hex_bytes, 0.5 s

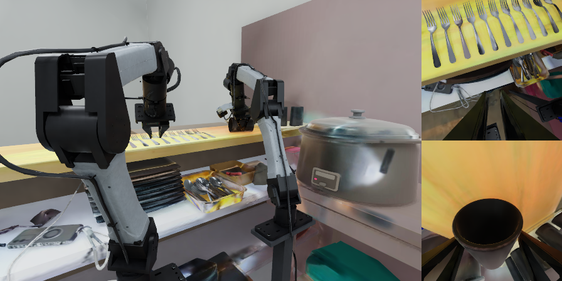R 135 125 1031, 12 93 36, -16 -34 93, 88. L -165 108 649, -18 79 58, 95 0 30, 24. Camera 400, 0 20 98, 100 0 0

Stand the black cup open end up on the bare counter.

7FF7FC80080C80E7FF1A7800800800800800800BF6
